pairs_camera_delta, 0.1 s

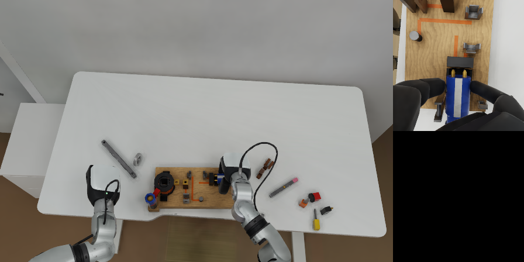R 86 159 1182, -25 45 86, -5 -89 45, 31, tips -10 88 192, -12 136 195, -17 98 120, -37 101 116, -58 103 121. L -280 166 1066, -36 10 93, 17 -97 17, 48, tips -6 72 201, -4 135 206, 5 92 124, 26 97 121, 46 101 126. Camera 1193, 0 -45 -89

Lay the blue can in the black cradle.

R: position x=-2 y=+2 z=+4 rotation rx=-0.4 ry=-0.6 rz=+0.8 grip=-31 thumb thumb_x=+0 thumb_y=+0 thumb_z=+0 index index_x=+0 index_y=+0 index_z=+0 | L: position x=+0 y=+0 z=+0 grip=+5 thumb thumb_x=+0 thumb_y=+1 thumb_z=+0 index index_x=+0 index_y=+0 index_z=+0
